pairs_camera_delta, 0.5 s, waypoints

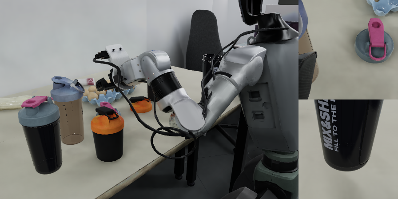R 355 -84 1153, -79 -17 59, 61 -30 74, 82. L -111 -46 725, -51 12 85, 82 -23 53, 69. Camera 411, 0 -93 -37

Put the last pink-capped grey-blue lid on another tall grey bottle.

R: position x=+0 y=+0 z=+0 rotation rx=+0.0 ry=+0.0 rz=+0.1 | L: position x=-13 y=+45 z=+143 rotation rx=-8.8 ry=+2.5 rz=-6.8 grip=-5
